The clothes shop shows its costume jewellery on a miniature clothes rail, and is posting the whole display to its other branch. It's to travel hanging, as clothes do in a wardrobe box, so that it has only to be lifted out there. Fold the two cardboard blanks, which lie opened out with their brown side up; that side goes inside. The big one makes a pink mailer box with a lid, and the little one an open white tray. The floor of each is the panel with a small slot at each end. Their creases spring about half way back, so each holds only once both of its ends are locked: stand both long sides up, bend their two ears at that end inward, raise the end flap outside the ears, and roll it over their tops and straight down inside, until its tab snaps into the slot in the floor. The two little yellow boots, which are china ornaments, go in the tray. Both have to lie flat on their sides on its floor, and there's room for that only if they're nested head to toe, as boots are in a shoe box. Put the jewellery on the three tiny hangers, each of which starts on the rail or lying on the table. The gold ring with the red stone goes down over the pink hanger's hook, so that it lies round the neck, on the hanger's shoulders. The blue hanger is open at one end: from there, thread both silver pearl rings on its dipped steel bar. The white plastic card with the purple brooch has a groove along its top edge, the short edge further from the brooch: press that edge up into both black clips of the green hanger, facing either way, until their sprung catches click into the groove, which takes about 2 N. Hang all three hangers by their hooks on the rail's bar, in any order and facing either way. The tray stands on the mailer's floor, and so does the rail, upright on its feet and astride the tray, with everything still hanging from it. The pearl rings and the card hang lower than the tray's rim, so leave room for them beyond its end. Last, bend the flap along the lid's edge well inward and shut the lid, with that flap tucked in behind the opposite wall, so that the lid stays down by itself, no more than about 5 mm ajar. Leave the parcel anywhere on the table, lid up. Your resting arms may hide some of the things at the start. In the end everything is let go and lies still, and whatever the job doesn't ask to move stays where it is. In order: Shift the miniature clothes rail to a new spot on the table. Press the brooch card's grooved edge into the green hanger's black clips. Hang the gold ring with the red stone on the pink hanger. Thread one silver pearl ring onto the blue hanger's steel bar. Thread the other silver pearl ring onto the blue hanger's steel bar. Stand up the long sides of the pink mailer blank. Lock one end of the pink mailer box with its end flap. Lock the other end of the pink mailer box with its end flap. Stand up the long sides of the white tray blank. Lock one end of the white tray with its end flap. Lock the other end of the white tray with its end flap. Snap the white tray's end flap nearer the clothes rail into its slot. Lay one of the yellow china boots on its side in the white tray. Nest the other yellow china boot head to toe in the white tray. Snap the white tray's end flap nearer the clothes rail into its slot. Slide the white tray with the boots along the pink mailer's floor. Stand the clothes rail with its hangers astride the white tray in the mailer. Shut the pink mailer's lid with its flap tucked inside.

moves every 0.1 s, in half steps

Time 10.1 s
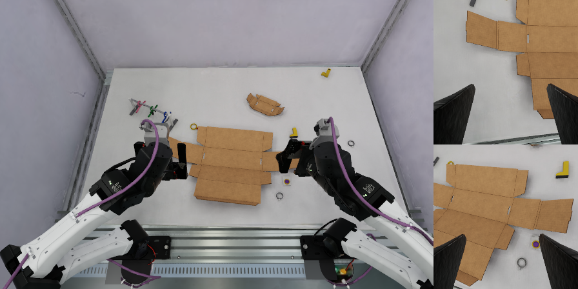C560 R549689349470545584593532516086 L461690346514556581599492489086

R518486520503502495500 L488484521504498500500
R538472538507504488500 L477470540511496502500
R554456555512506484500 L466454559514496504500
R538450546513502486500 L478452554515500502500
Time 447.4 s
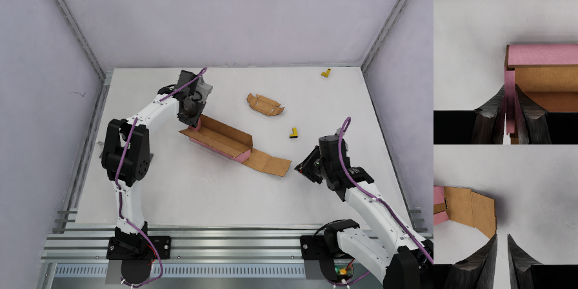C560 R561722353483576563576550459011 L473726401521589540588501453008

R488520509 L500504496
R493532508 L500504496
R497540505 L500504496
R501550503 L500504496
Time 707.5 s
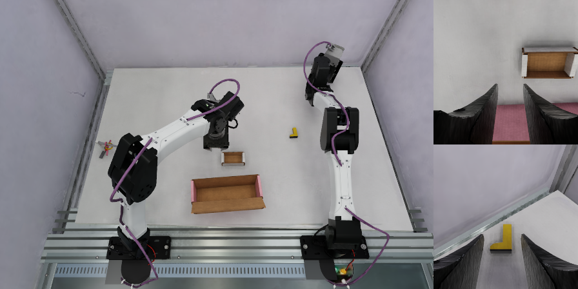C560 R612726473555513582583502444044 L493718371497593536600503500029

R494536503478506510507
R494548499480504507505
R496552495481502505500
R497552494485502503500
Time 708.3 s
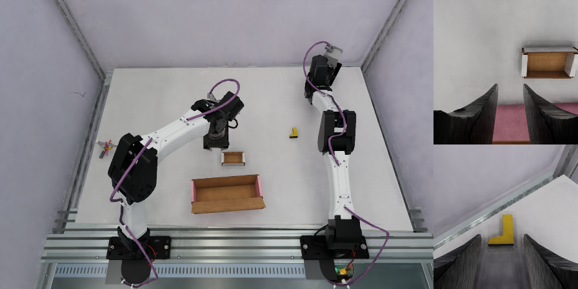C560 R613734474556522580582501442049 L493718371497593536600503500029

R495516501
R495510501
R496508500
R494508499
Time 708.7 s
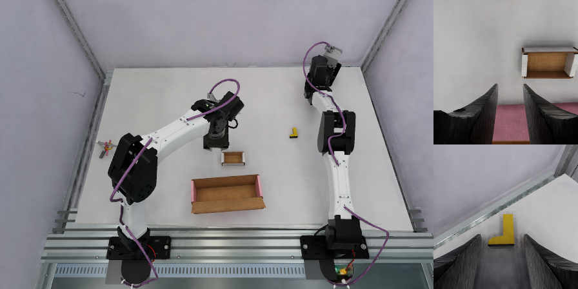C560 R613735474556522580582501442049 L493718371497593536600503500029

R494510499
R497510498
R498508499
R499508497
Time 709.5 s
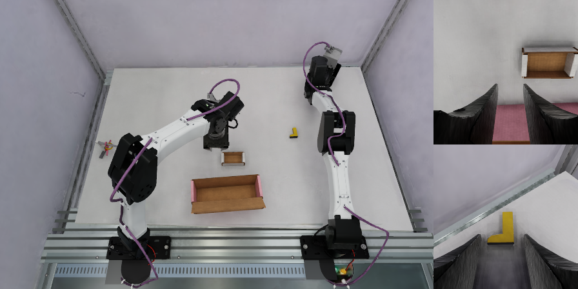C560 R613736474556523579581500442049 L493718371497593536600503500029

R500502500500500500460
R500502500500500500461
R501502498500500500472
R500502500500500500472
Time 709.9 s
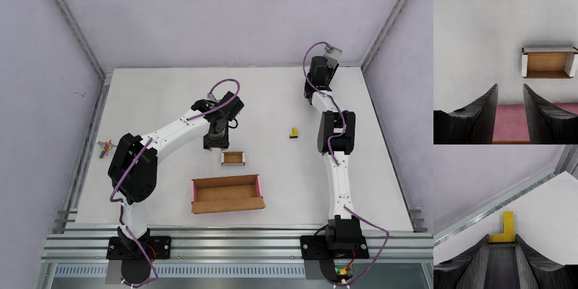C560 R613736474556523579581500442029 L493718371497593536600503500029

R500502500500500500472
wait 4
R498494496
R498488492
R497482489
R496476486
R495464476
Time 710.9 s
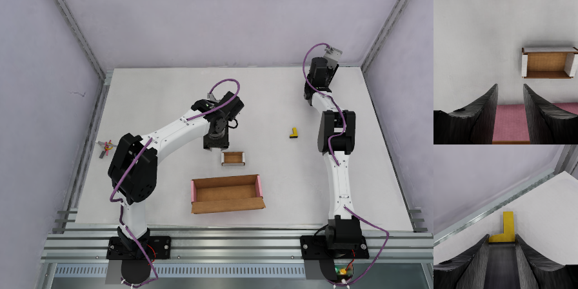C560 R613736474557522580581501442029 L493718371497593536600503500029

R490452469
R489438463
R488426465
R487428479
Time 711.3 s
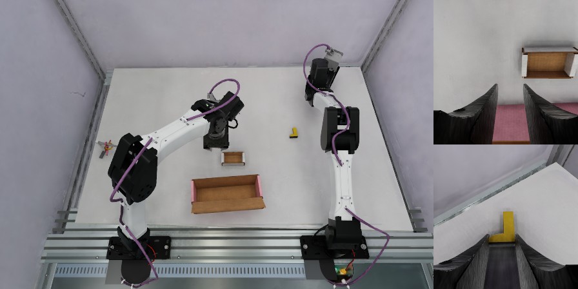C560 R612735468557526578581498442029 L493718371497593536600503500029

R489428491507500500490
R491430499510500499490
R495432501510500499490
R496432500510500499490
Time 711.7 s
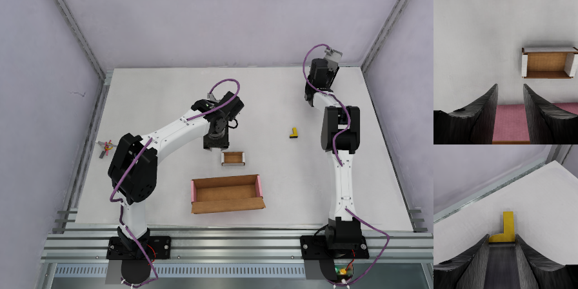C560 R611735467556527578581497442029 L493718371497593536600503500029

R495432501510500499490
R496434502510500499490
R495440504510500499490
R498460503507500500490
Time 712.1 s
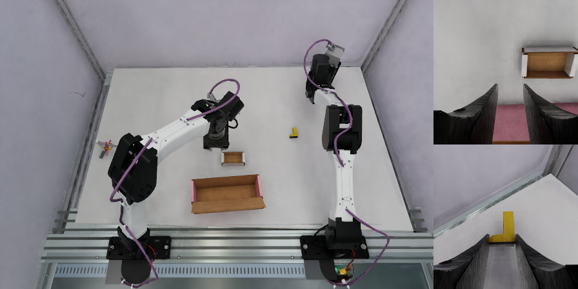C560 R611726467556524579581499442029 L493718371497593536600503500029

R500490500
R501512498
R501522498
R502518501
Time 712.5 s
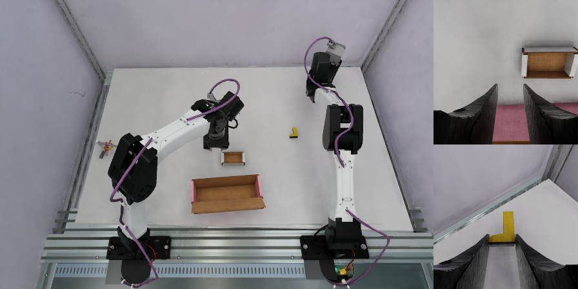C560 R611724467557523579581500442029 L493718371497593536600503500029

R502514501
R502512501
R502512501
R502512501
R502514501
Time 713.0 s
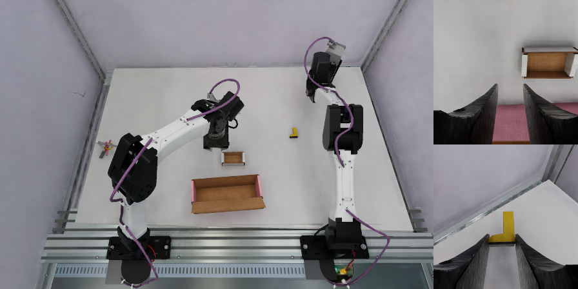C560 R611724467557522579581500442029 L493718371497593536600503500029

R502514501
R500514500
R482494487497494501490
R466474475497486501490
R444474458497476501490
R421444454503468502490
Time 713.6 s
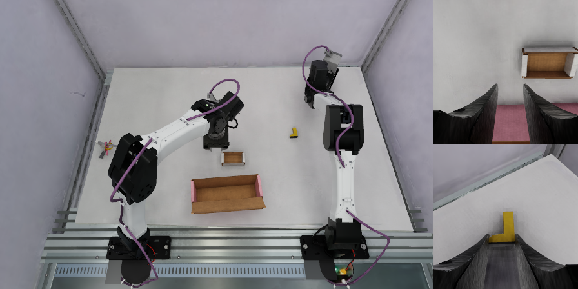C560 R608734460553531579583495445029 L493718371497593536600503500029

R407408462515462502490
R403394469520458502490
R405406465520458502490
R409426461515458502490
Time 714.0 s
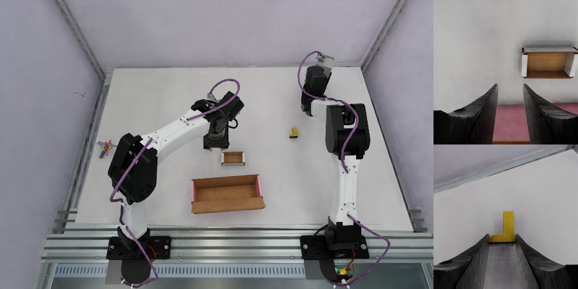C560 R597729454541530586591498458029 L493718371497593536600503500029

R412440456513458501490
R412444453512458500490
R410440452513456501490
R409436449513456501490
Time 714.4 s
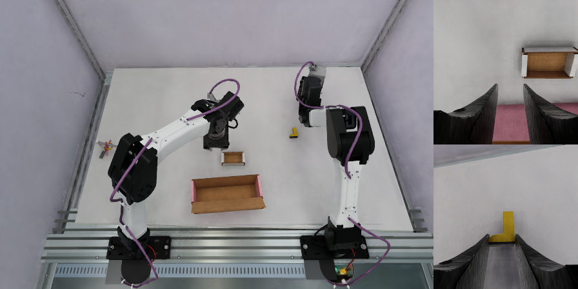C560 R586729444526532591596499473029 L493718371497593536600503500029

R409434449515456502490
R410436448515456502490
R411440446515456502490
R413444442513456501490
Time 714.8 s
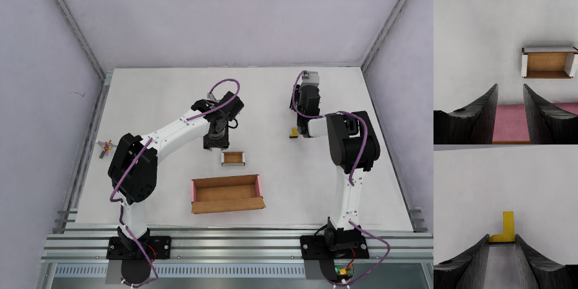C560 R573727434506531595600501493029 L493718371497593536600503500029

R414446441513456501490
R415448439515454502490
R415448436515454502490
R416452434516454500490
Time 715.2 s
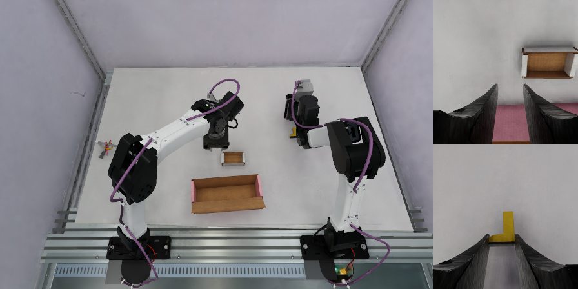C560 R563726423489530595599502511029 L493718371497593536600503500029

R417452433516454500490
R418452431516452500490
R420452430515454502490
R425454431515454502490
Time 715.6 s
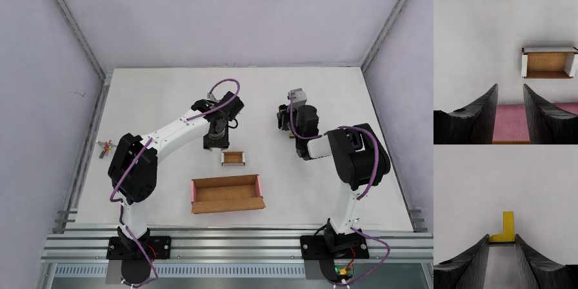C560 R554726414473529592596502527029 L493718371497593536600503500029

R429458435515458502490
R437462442515460502490
R445464452513466501490
R458466464512472503490
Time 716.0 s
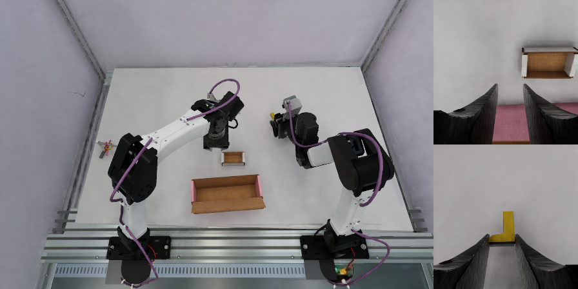C560 R545725404458527587590502543029 L493718371497593536600503500029

R467474476511480502490
R475482483511484502490
R479492488509488501490
R482498487509488501490
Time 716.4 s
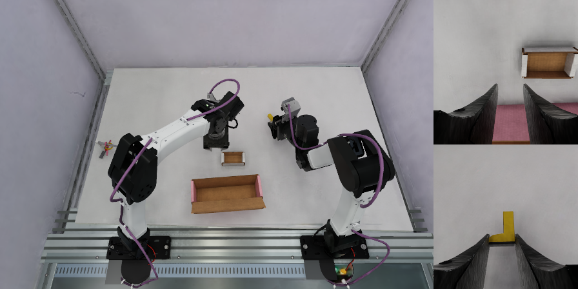C560 R543723403454524586588502547029 L493718371497593536600503500029

R484506488507490500490
R485516486504490500490
R485518486503490499490
R484512488503490499490
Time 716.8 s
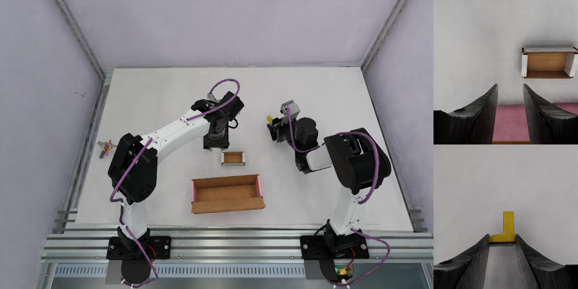C560 R543726402453523585588502548029 L493718371497593536600503500029

R484504491503490499490
R484498491503490499490
R486500492503492499490
R487500490501492498490
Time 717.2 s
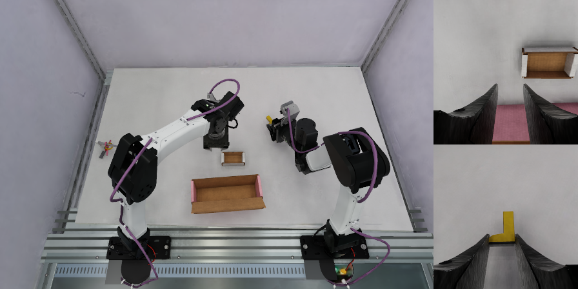C560 R542726402453522585588501548029 L493718371497593536600503500029

R489500491501492498490
R491502492501492498490
R494502494
R498500496
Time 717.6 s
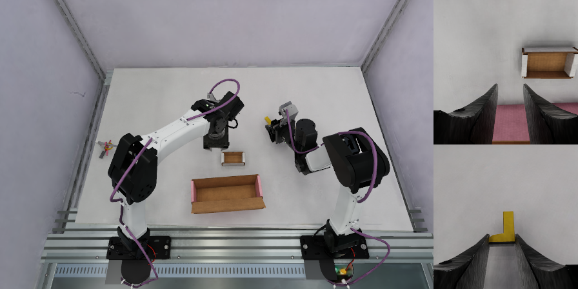C560 R541726401450522584586501551029 L493718371497593536600503500029

hold
hold
hold
hold
R502510501
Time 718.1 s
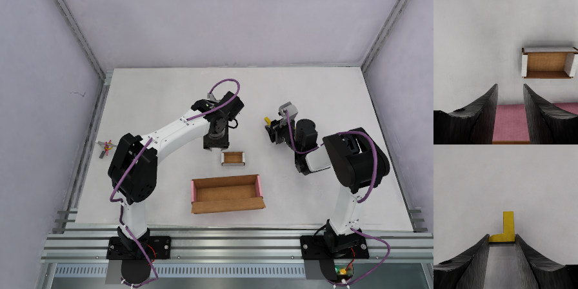C560 R541726401449522583585500552029 L493718371497593536600503500029

R502522501
R502532501
R502536501
R502522501
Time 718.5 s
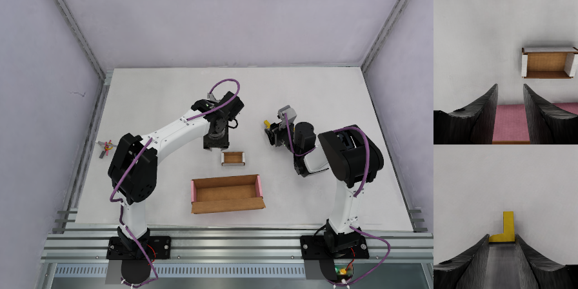C560 R541731400449523583585501552029 L493718371497593536600503500029

R501512503
R500508504
R500512504
R501512503
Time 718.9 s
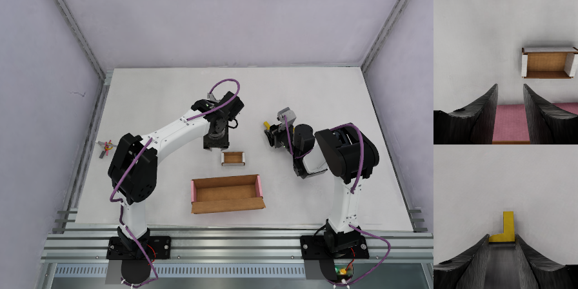C560 R541734400449522583585501552029 L493718371497593536600503500029

R501510503
R501504503
R501506503
R501510503
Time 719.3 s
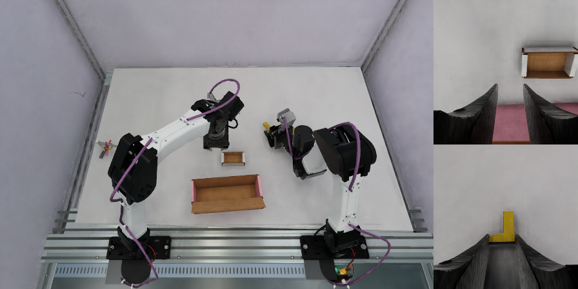C560 R541735400449522583585501552029 L493718371497593536600503500029

R501508503
R501504503
R502506501
R502506501
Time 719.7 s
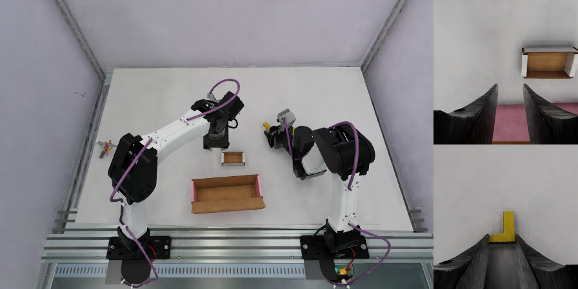C560 R541735401449521583585500552029 L493718371497593536600503500029

R502506501
R502506501
R502506501
R502506501
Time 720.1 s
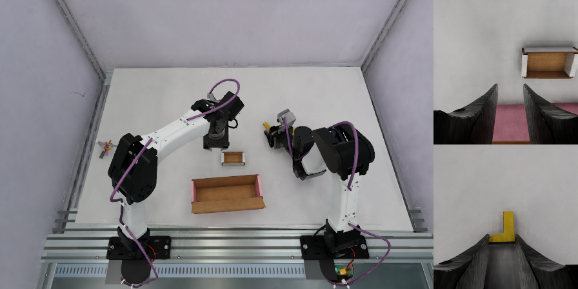C560 R541735401449521584585500552029 L493718371497593536600503500029

R502504501
R500504500
R502504501
R500504500
R500504500
R500504500497502501516
R500504500497500501516
R500504500497500501515
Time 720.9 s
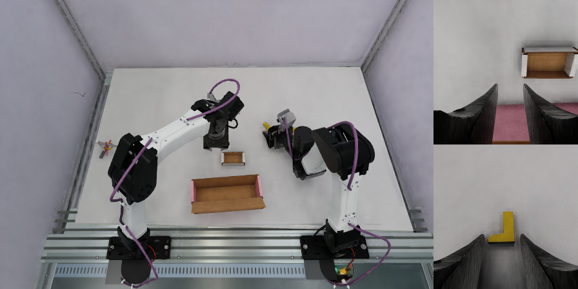C560 R541735401449521584585500552041 L493718371497593536600503500029

R498504499
R500504500
R500504500
R500504500
R500504500
R501504498
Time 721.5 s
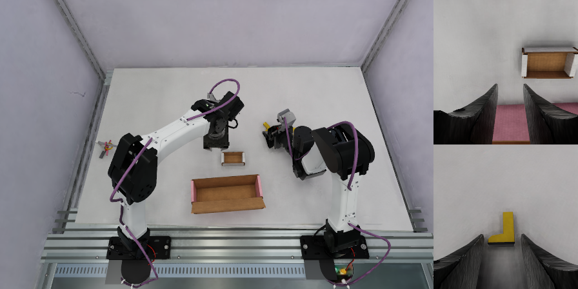C560 R541735401449521584586500552043 L493718371497593536600503500029

R501504498
R501504498
R501504498
R501504498
R501504498
R501504498
R501504498
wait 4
R501492498
R501478498
R501468498
R500458500497500498500
R500458504487500490500
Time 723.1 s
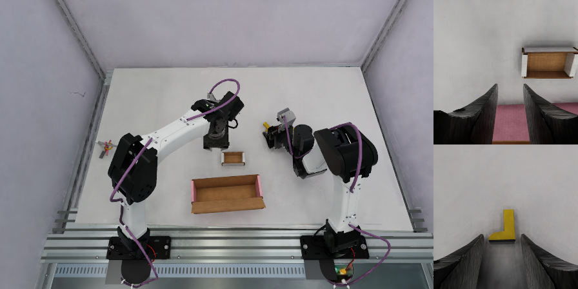C560 R541735400450526582586502552043 L493718371497593536600503500029

R498456511478500482500
R497456517469500477500
R495456516467498474500
R498466511463498469495
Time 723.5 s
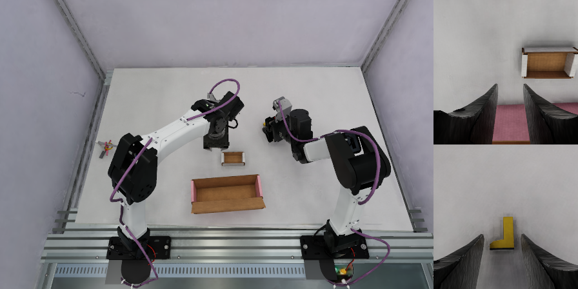C560 R540732402451541577585504552043 L493718371497593536600503500029

R503478502459498467495
R505482499457498466493
R506478497457498466500
R506478497457498466500
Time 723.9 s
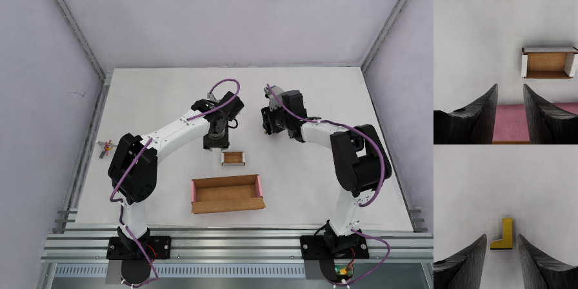C560 R540729404459565564586503552036 L493718371497593536600503500029

R506488497456498465500
R511502490451498465500
R514506485451498465500
R514498485451498465494
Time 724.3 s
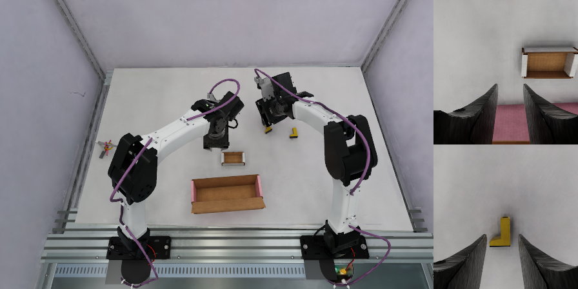C560 R539729406468581548586503551036 L493718371497593536600503500029

R514490485453496466494
R511488485467496474495
R512490479480496483500
R512492475490496489500
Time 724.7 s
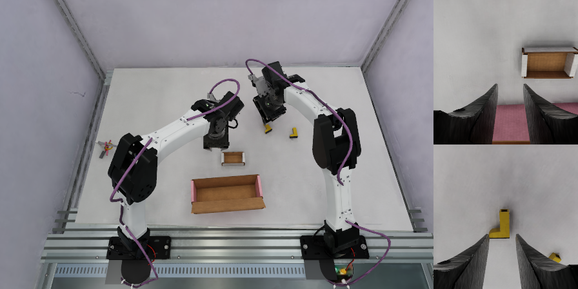C560 R540729405478593530586503551030 L493718371497593536600503500029

R509486489499496495500
R501482505506496497500
R497480512510496499500
R496480514510496499500
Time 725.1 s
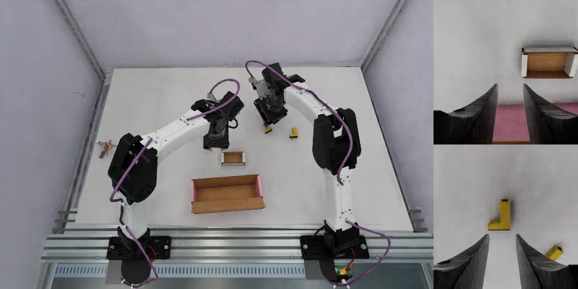C560 R542730402481595526586503551030 L493718371497593536600503500029

R495480513511498502500
R495480513510498503500
R495480513508500502500
R496482511508500502500
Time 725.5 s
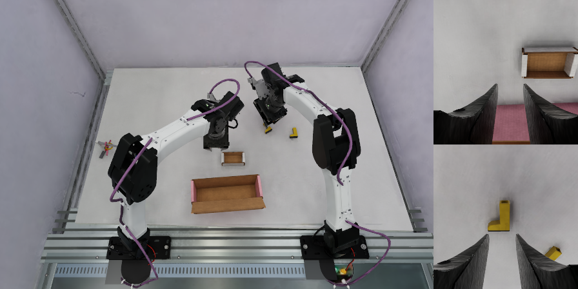C560 R541730402481595527585502552030 L493718371497593536600503500029

R497482510508500502500
R497484510505500503500
R497486505
R499492502
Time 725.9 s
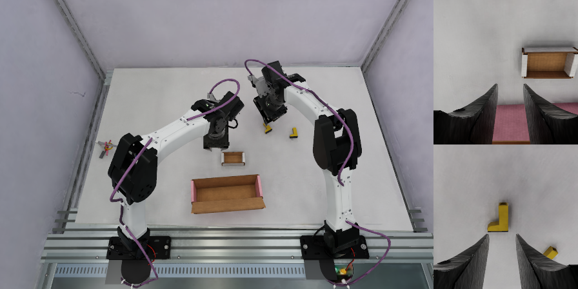C560 R541728404481594529585501552030 L493718371497593536600503500029

hold
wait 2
R499516502
R498532503
R498534503
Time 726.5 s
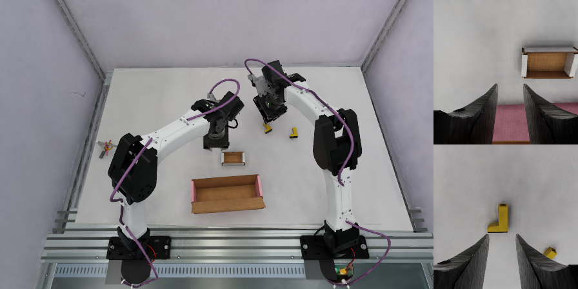C560 R541727404480593530585501552030 L493718371497593536600503500029

R498546503
R500556500
R500564496492502498500
R503568490490502497500
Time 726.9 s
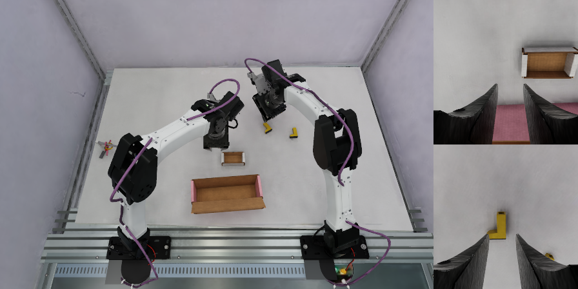C560 R540727407479591534585500552030 L493718371497593536600503500029

R504572489489502496500
R504576486489502496500
R504574486487502495500
R505578484486502496500
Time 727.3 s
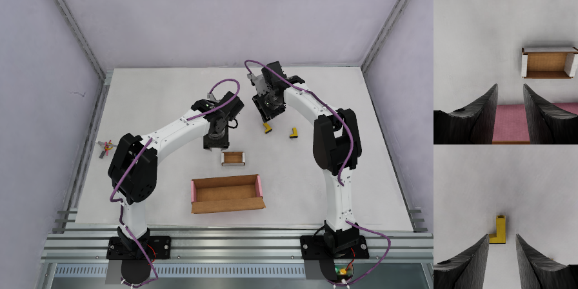C560 R540729408479591535585500552030 L493718371497593536600503500029

R503580483486502496500
R503576483486502496500
R504572481486502496500
R503566483486502496500
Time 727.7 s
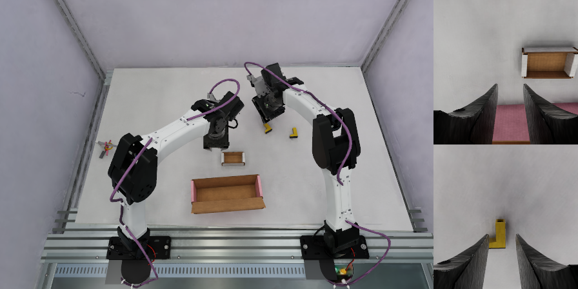C560 R540731408479591535585500552030 L493718371497593536600503500029

R504562481486502496500
R505562480487502495500
R505562480486502496500
R505558480487500495500
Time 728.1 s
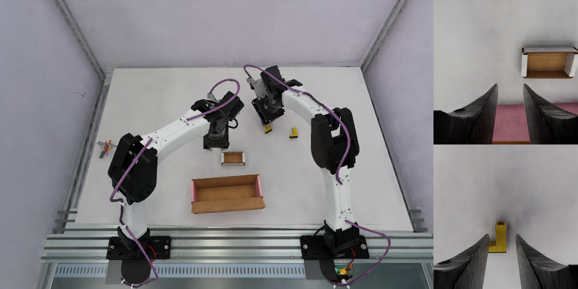C560 R540736407479592532585500553030 L493718371497593536600503500029

R504538486490500497500
R500512496
R501506498
R501506498
R499506497
R501506498
R501506498
R499506497
R501506498
R501506498
R501506498
R501506498
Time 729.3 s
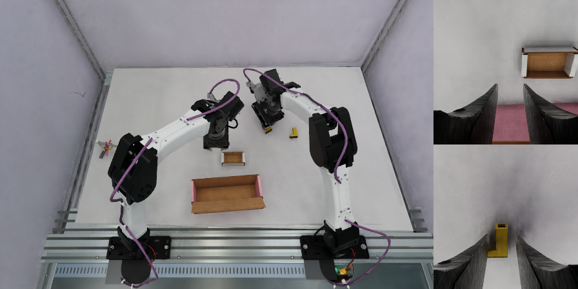C560 R540738406480593530585501553030 L493718371497593536600503500029

R501506498498502499470
R499506497498502499470
R502506497498502499480
R500506496497500501489
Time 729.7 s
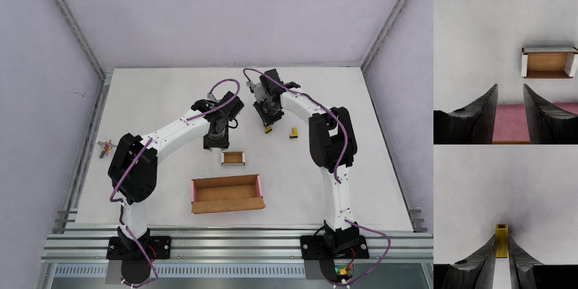C560 R540738406481593531585500552012 L493718371497593536600503500029

R500506496497500501489
R500506496497500501489
R501506494
R501506494
R500506496
R501506494
R501506494
R501506494
R501506494
R501506494
R501506494
R501506494
R501506494
R501506494
R501506494
R501490494
R503476495
R501462494
R503446495
R500448496
R499452502
